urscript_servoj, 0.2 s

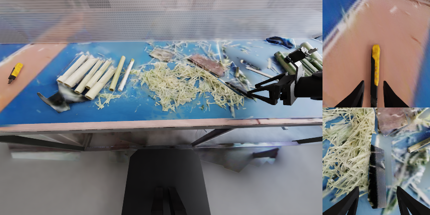R joints -59 94 74 -125 -81 4 33, 447 -326 44, 56 40 -73, 59 -81 1, 55. L joints 66 -79 -60 54 82 -2 -49, 568 742 87, 62 29 -73, 41 -91 0, 28. Torso joints 140. Base. Camera 219 26 305, 50 0 -86, 0 -100 -1
servoj([-1.0360, 1.6364, 1.2961, -2.1760, -1.4194, 0.0682, 0.5816]) # right
rq_move(114) # right
servoj([1.1461, -1.3733, -1.0451, 0.9418, 1.4378, -0.0293, -0.8596]) # left
rq_move(184) # left
set_torso([0.140])
set_base([0.000, 0.000, 0.0000])

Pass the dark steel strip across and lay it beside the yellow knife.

servoj([-1.0293, 1.6292, 1.3090, -2.1760, -1.4038, 0.0655, 0.5618]) # right
rq_move(111) # right
rq_move(183) # left
set_base([0.000, 0.000, 0.0001])
